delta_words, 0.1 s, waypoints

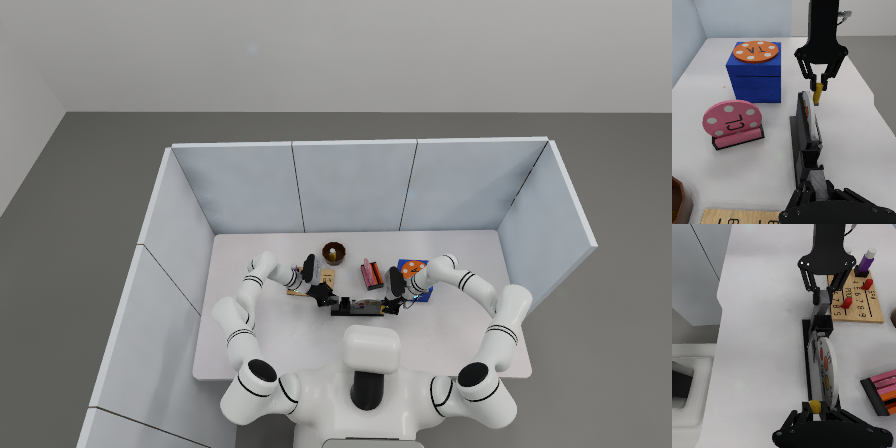R 146 1280 532, -44 90 -1, 1 2 100, 14. L -32 1293 571, 65 76 -2, -4 1 -100, 16. Camera 1381, -1 82 57, 100 2 0

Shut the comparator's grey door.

R left 1 up 1 away 5 tipaway 1 open 12 L right 1 near 2 tipnear 1 close 16
